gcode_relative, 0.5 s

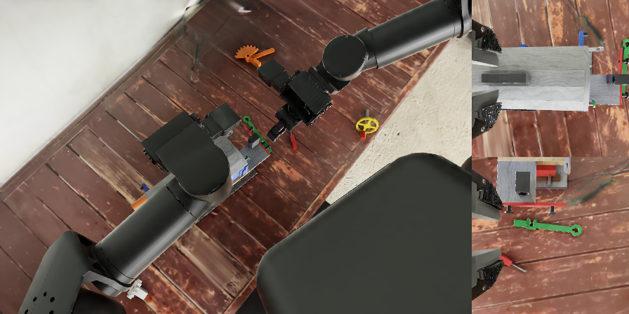R 285 -270 133, 10 3 -99, -14 -99 -4, 37. L 365 -6 231, 1 1 -100, -99 16 0, 31. Camera 180 48 953, 18 -20 -96, -75 -66 0

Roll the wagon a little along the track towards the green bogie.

T1 G91 G1 X0.1 Y-2.3 Z-17.7 A-0.6 B3.9 C-4.2 S38.3
T2 G91 G1 X-0.2 Y-0.6 Z0.4 A0.0 B0.0 C0.0 S32.1
